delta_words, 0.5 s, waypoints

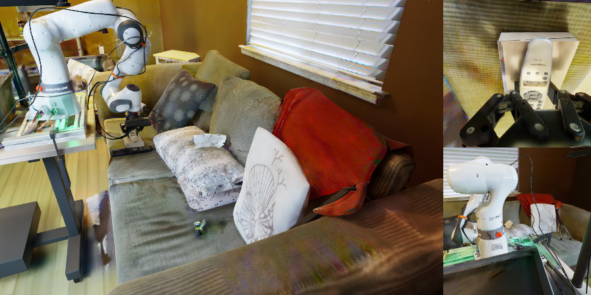R -535 757 1524, -23 93 28, -88 -8 -46, 48. Camera 424, 0 48 87, 100 0 0

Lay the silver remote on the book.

R left 3 up 3 away 1 tipaway 1 tipright 1 close 39
